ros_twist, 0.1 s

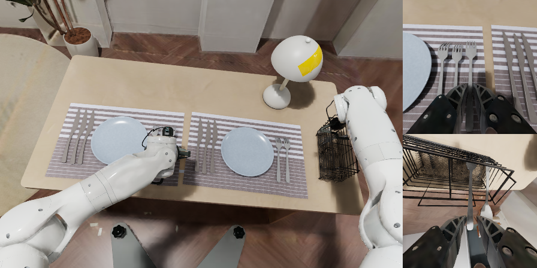R 565 -581 169, 17 -62 -77, 98 7 17, 27. L 518 55 17, 44 -5 -89, -4 -100 4, 9. Camera 148 9 849, 48 -7 -88, 1 -100 9

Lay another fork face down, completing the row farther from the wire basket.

right_twist: {linear: {x: 0.006, y: -0.021, z: -0.020}, angular: {x: 0.00, y: 0.00, z: 0.00}}
right_gripper: {position: 0.028}
left_twist: {linear: {x: -0.004, y: 0.000, z: -0.026}, angular: {x: 0.00, y: 0.00, z: 0.00}}
left_gripper: {position: 0.000}
